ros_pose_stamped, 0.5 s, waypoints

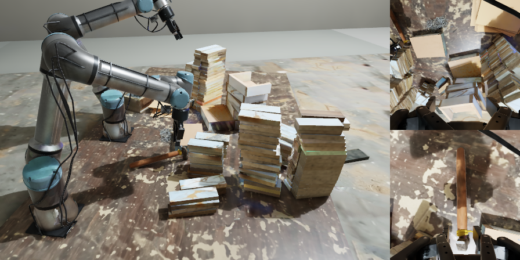R 380 100 107, -11 -20 -97, -36 92 -14, 44. L 327 538 474, 52 -15 -84, -2 98 -19, 87. Camera 613 -978 819, -12 85 -51, 99 14 0
right_pose: {position: {x: 0.3804, y: 0.1001, z: 0.1070}, orientation: {x: 0.177, y: -0.977, z: 0.087, w: 0.074}}
right_gripper: {position: 0.0445}
left_pose: {position: {x: 0.3267, y: 0.5381, z: 0.4744}, orientation: {x: -0.035, y: 0.959, z: -0.089, w: 0.268}}
left_gripper: {position: 0.0870}

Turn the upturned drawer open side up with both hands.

right_pose: {position: {x: 0.3882, y: 0.1185, z: 0.1145}, orientation: {x: 0.116, y: -0.993, z: -0.009, w: -0.004}}
right_gripper: {position: 0.0440}
